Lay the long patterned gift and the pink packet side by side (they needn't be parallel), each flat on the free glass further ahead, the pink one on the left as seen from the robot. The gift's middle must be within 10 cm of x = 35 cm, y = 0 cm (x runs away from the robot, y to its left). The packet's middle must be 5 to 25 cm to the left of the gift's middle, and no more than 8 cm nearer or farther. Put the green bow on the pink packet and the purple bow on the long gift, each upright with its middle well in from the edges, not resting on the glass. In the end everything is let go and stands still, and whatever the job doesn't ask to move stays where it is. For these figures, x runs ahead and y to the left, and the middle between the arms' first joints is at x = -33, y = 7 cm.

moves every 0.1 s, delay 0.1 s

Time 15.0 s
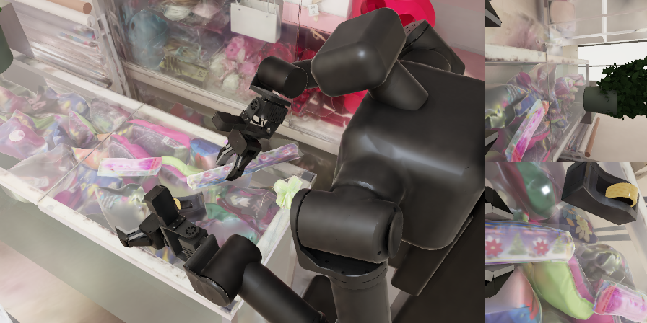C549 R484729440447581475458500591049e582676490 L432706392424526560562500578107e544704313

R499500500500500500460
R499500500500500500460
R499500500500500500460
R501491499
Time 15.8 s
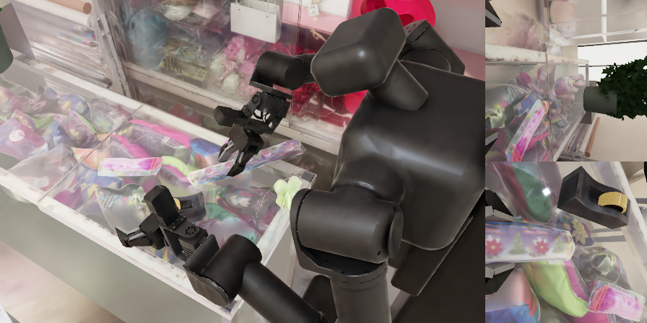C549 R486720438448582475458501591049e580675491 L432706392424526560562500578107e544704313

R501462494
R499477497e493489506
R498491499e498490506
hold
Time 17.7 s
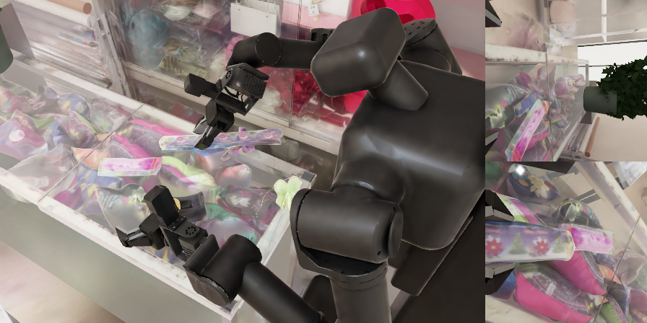C549 R464711455442581496492499600049e565670489 L432706392424526560562500578107e544704313

R471499521500511500490
R472499522499511500490
R471499523500512501490
R471499523500513500490
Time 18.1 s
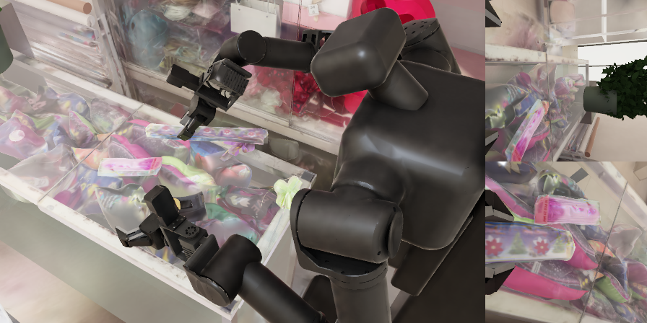C549 R452710464441581505508500600049e558669486 L432706392424526560562500578107e544704313

R471499521500512500490
R471499522500512500490
R472499523500512500490
R472499522500512500490
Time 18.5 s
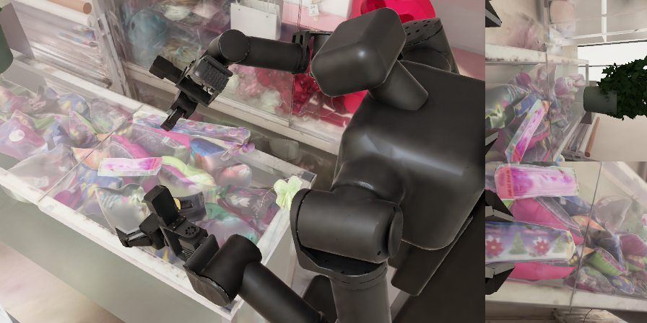C549 R441710474443581515526500597049e549666482 L432706392424526560562500578107e544704313

R472501521500512500490
R472502521500512500490
R475508519500513500490
R477512518500514500490
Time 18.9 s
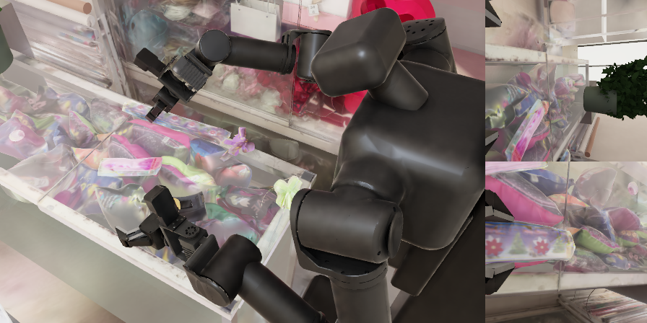C549 R430711483446581525543500590049e540662475 L432706392424526560562500578107e544704313

R482519512500509499490
R486522509500503499490
R492525507
R495527506
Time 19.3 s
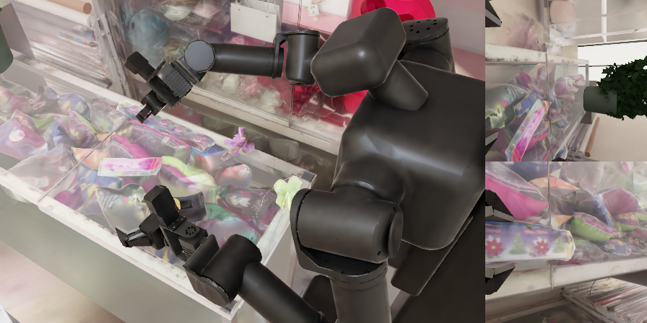C549 R424720487449581529550501587049e533659468 L432706392424526560562500578107e544704313

R498525502
R500521500
R501512500501500500525
R502506499500501500525
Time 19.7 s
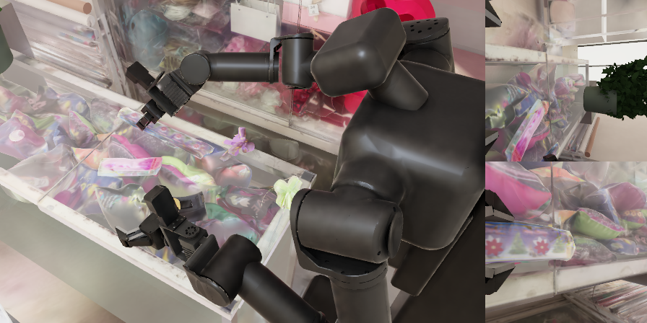C549 R423727488449581529550500587050e531658465 L432706392424526560562500578107e544704313

R501503499500500500522
R501503500500500499506
R501503500
hold
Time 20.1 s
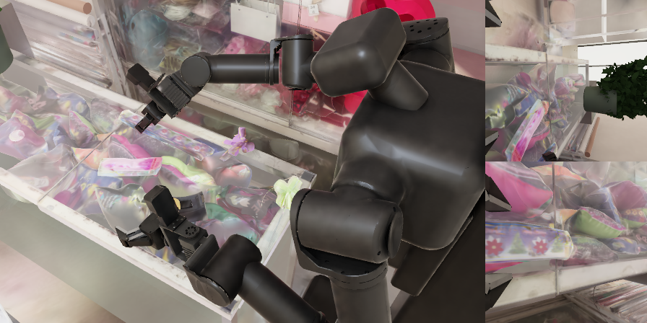C549 R423728488449581530550500586072e531659465 L432706392424526560562500578107e544704313

hold
R502492499
R503482498
R506472497
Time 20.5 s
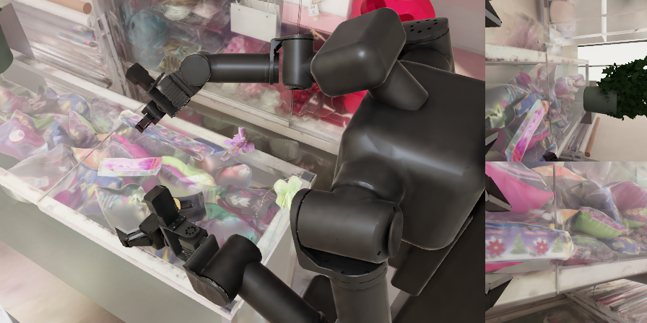C549 R424724487449581530550499587072e532659467 L432706392424526560562500578107e544704313

R511469495
R514470492
R516474491
R510487494
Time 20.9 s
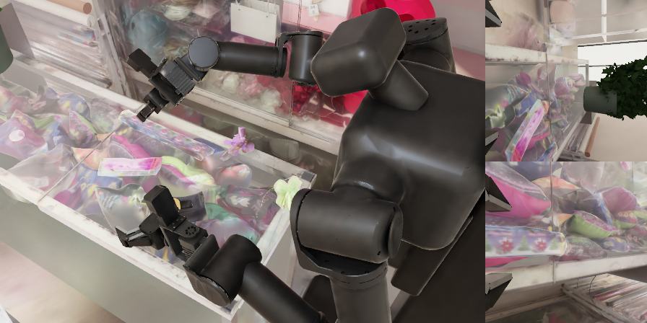C549 R429712485450581530550499586072e537661472 L432706392424526560562500578107e544704313

R503497498
R501502499
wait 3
R511499501500497502500 L507500502499503500500
R522497502501494503500 L514499504497507500500
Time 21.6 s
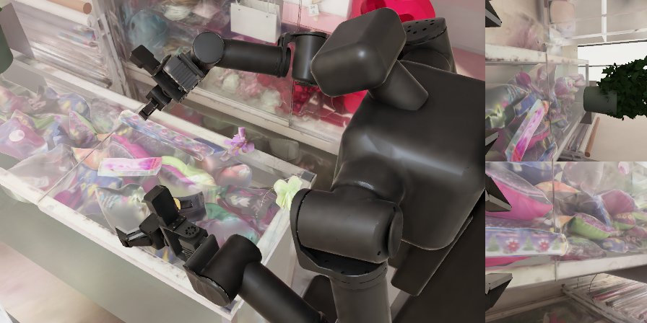C549 R431710483447580529548500588072e542664476 L433706393425526561563501578107e543703311

R533497506502493504505 L524500506495512499500e489490466
R535497504501491504505 L529500508494514499500e486487460
R537497505501491504507 L532501507492516500500
R537496506502491505500 L535500509493517500500
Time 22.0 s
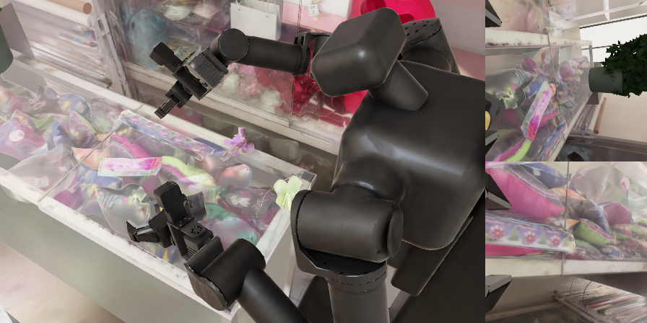C549 R444708485440576523537501593077e557669485 L443706396438532572577505564107e540700301

R536496504502491505506 L535501508493516500495
R537496505502492504500 L535502508493516499495
R536495505502492504505 L535502509493517499495
R536495506502491505500 L535501509493517499500
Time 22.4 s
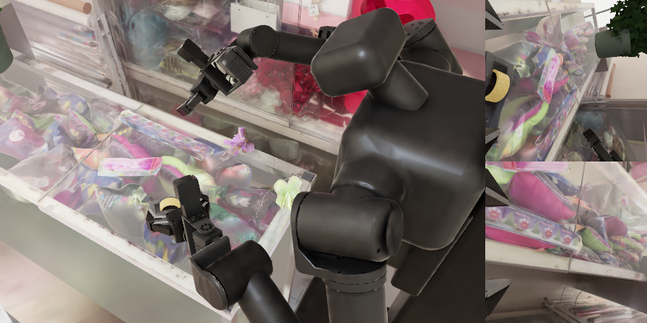C549 R458705486432571516525501597083e574670492 L457706399456540581589510544102e535695292

R536496505502491505505e547496511 L535502508493517499500
R537496506503492504500e546493509 L535501509493517500500
R523499503502496502500 L534501509493517500500
R508501503 L534501509493517500500
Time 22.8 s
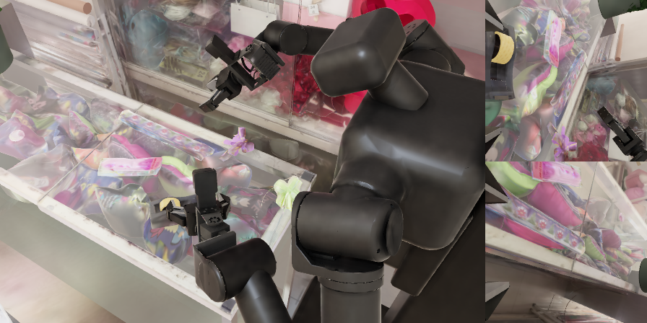C549 R470704487426567511514500599088e589668496 L472707403476548584597512521101e527690286

L533502509493517500495
L534502509494517500495
L533501509494516500495
L534502509493516500500
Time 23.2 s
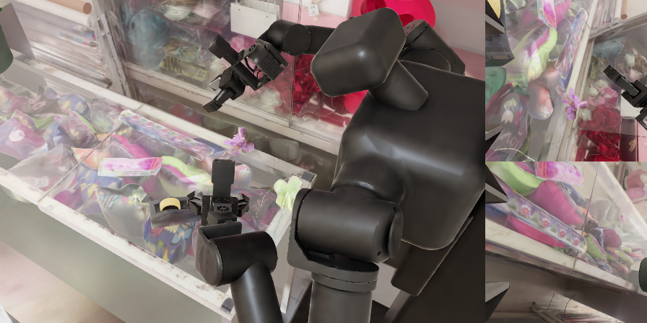C549 R471704487426567511514500599088e591667497 L485709406496557582599512497096e517687285

L533502509494517500500
L533502509494517500500
L532503509493517500500
L532502510494517500500
